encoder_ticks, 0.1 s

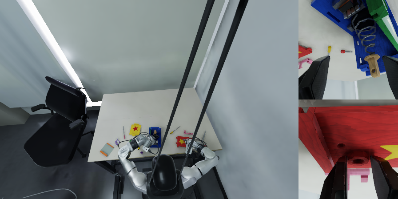R joints -76 -82 98 -3 -49 -16 31, 304 -284 28, 46 -15 -88, 27 96 -3, 22. L joints -96 52 -68 -6 51 -62 -44, 304 24 137, 44 -32 -84, 69 72 9, 58. Camera -77 75 1094, 65 -4 -76, -9 -100 -2
1187,1111,3166,2017,1494,1870,2397,22,960,2639,1270,1975,2630,1348,1551,58

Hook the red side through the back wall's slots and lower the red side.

1138,1066,3145,1992,1520,1821,2415,8,960,2639,1270,1975,2630,1348,1551,58
